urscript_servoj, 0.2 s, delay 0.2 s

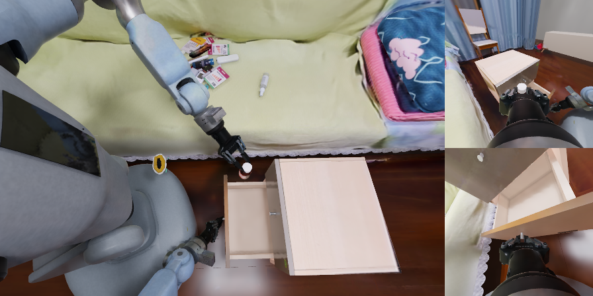R joints -71 62 -17 68 84 11 -3, 298 -121 84, 65 35 -67, -27 -72 -64, 13. L joints -12 -42 85 -105 -64 2 -3, 434 -20 407, 35 -73 -59, -91 -42 -2, 30. Camera 276 -199 1082, 14 38 -91, 93 -37 -1
servoj([-1.2391, 1.0869, -0.2925, 1.1895, 1.4621, 0.1974, -0.0509]) # right
rq_move(223) # right
servoj([-0.2117, -0.7336, 1.4898, -1.8271, -1.1206, 0.0391, -0.0504]) # left
rq_move(181) # left

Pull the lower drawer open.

servoj([-1.2883, 1.0902, -0.3112, 1.2136, 1.4397, 0.2374, -0.0477]) # right
rq_move(255) # right
servoj([-0.1694, -0.7387, 1.4542, -1.8183, -1.1095, 0.0352, -0.0469]) # left
rq_move(255) # left
